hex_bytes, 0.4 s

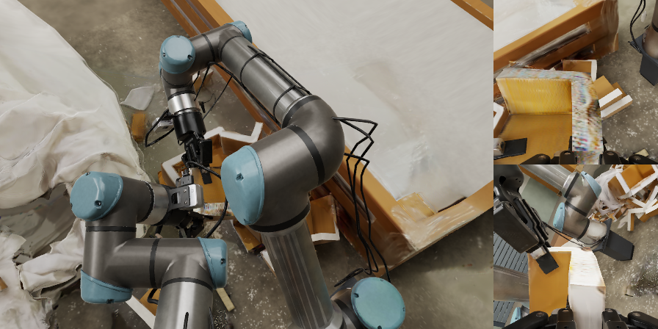R -104 788 427, 28 34 -90, -50 85 17, 21. L -92 759 333, 45 85 28, 11 26 -96, 21. Camera 1257, 0 86 51, 100 0 0

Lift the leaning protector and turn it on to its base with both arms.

7F38057F27E67FC8019A27FB80780D800800800FFF
